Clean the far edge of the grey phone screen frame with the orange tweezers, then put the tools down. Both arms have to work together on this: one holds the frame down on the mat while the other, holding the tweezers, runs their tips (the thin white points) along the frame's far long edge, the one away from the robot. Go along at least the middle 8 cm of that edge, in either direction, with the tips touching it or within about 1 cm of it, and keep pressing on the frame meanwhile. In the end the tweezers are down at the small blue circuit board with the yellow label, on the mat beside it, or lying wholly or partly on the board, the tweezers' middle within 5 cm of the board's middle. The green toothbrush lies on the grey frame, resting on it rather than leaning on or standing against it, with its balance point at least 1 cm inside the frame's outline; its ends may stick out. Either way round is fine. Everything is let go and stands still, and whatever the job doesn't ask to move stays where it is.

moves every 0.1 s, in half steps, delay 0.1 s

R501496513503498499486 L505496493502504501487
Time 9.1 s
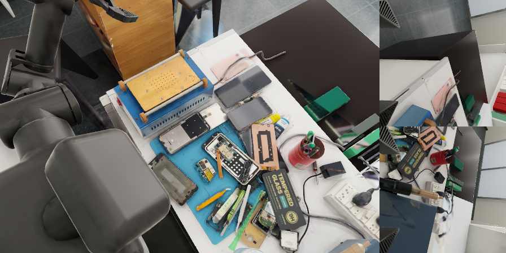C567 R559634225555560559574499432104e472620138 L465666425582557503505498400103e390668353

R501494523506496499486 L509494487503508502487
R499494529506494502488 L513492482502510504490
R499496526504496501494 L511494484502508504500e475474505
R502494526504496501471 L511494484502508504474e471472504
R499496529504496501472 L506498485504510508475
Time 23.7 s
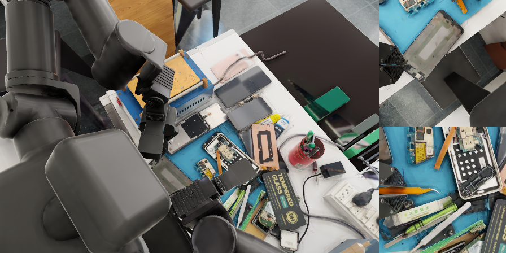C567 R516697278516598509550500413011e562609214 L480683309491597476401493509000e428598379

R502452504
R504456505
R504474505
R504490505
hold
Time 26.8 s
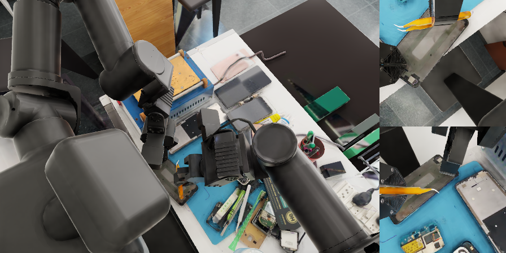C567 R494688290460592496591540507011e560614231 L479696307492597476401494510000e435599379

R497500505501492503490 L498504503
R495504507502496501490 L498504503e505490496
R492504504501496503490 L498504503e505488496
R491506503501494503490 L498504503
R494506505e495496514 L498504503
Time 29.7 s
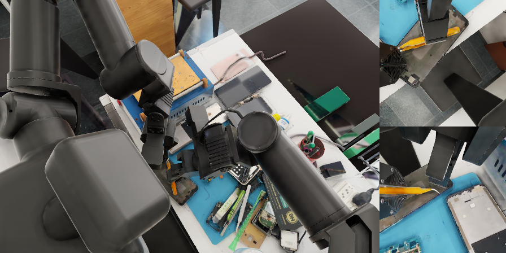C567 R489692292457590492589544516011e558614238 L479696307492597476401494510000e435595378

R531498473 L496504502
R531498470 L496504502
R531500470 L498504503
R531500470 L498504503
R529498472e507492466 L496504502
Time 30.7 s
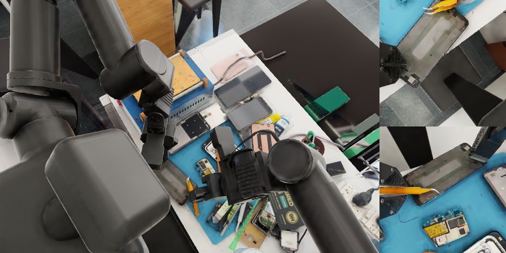C567 R505692278457590492589543516011e562614222 L479696307492597476401494510000e435595378

R516492484e500480483 L498504503
R519492484e501476481 L498504503
R514494490 L496504502
R508482496 L496504502
R503466495 L498504503
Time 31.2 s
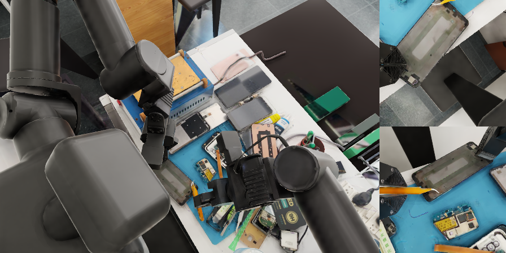C567 R507690275457590492588544516011e562611218 L479696307492597476401494510000e435595378

R506474499e495466497 L498504503
R506492502e496478499 L496504502
L496504502
L498504503
L498504503
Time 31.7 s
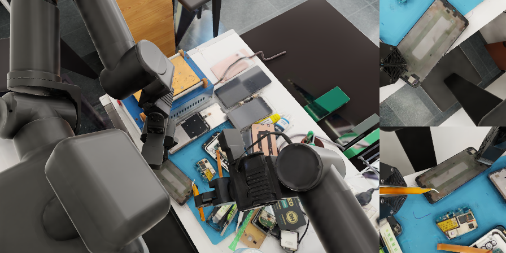C567 R508687275457590492589544516011e561606218 L479696307492597476401494510000e435595378

L496504502
L496504502
L498504503
L498504503
L496504502
L496504502
L498504503
L498504503
R500500507502496497490 L496496502
R500500514505494496490 L495486504
R500500524510490492490 L498478503
R499502529511488491490e495484518 L502478504
R496502524509490494490e493478517 L502482501
R501500523508490491490 L500484500
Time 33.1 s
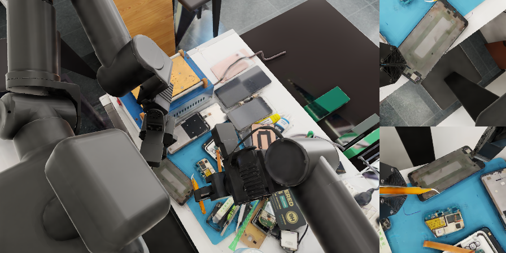C567 R508687280462592496589538525012e561605221 L479692307491597476401493509000e433594377

R505502525510488490490 L499484502
R501500530511488491490 L499482502e487484494
R497500529511488491490e493482517 L498482503e487484494
R497502529511488491490e490476518 L500484507
R501502527511486488490 L499484504
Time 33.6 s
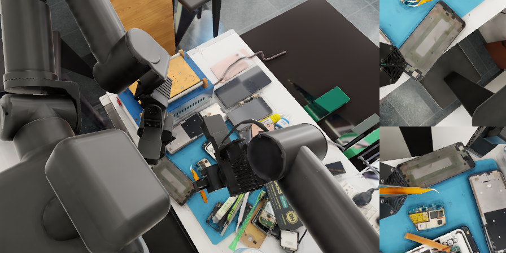C567 R508688287470596501589527537012e559602225 L478688308491597476401493509000e429591377

R501502527511488491490 L498484503
R498500528510488492490 L498484503
R497500525510490492490e493486514 L498484503
R496500517506492495490e492480509 L499488502
R503504514505494493490 L499490502
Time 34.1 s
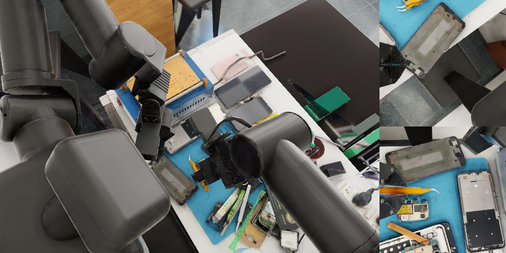C567 R509688294478597507586516548012e558600229 L478685309491597476401493509000e426591376

R503506517506494495490 L496490502
R500508517506494495490 L498488503
R495506514505494496490 L499488502e492488494
R496504512505494496490 L502490501e495486494
R498506510e495492507 L501492506
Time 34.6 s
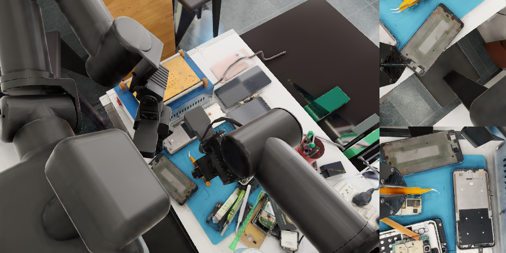C567 R509690298482598511584510553012e557599231 L477682309491597476401493509000e423590376

R497510508e495492507 L499494504
R502512504 L499494502
R501510503 L499494502
R499510504 L499494502
R499510504 L499492502
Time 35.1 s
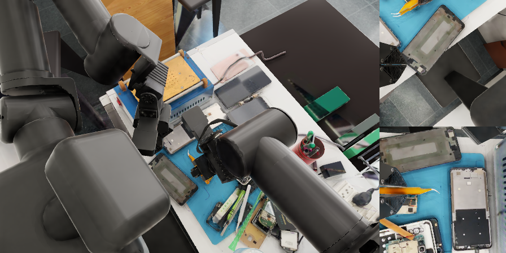C567 R509692299483598511584509554012e556598233 L477681310491597476401493509000e422589376

R499510504 L499492502
R501508506 L501494503
R501508506 L499494502
R501510506 L499492502e492490494
R502512504 L498490503e492488494
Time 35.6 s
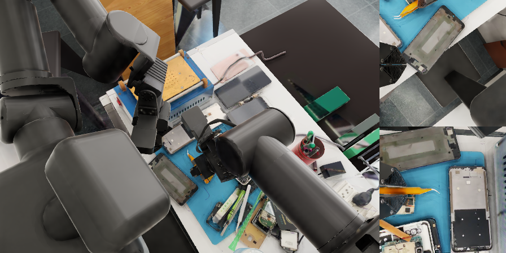C567 R508694300482598511584509554012e556599234 L477679310491597476401493509000e420589376

R502512504 L500490507
R499510504 L501490506
R499506504 L502494504
R501504503
hold
